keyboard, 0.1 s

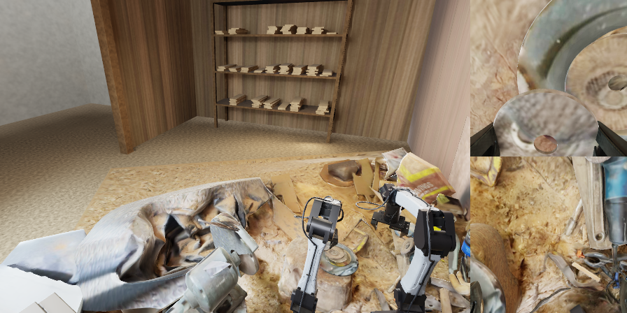R 701 810 955, 21 96 21, 81 -5 -58, 97. L 423 911 979, -2 99 10, 95 5 -32, 66. Camera 998, 0 41 91, 100 0 0

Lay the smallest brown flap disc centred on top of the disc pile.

L> d9 s2 e1 x7
